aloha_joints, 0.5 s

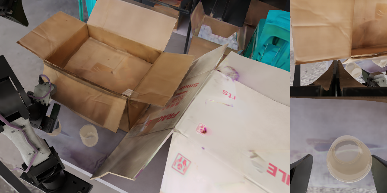R joints 64 89 26 -5 34 57, 173 -41 67, 64 3 -77, 1 -100 -3, 82. L joints -12 87 87 -53 8 -19, 355 117 326, 55 -26 -79, -2 -95 31, 0. Camera -136 -588 870, 56 27 -78, 45 -89 1
[-0.212, 1.521, 1.517, -0.921, 0.147, -0.336, 0.00, 1.111, 1.552, 0.446, -0.086, 0.602, 0.996, 0.94]

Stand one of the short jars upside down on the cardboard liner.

[-0.212, 1.521, 1.517, -0.921, 0.147, -0.336, 0.00, 1.112, 1.577, 0.416, -0.037, 0.609, 0.994, 0.94]
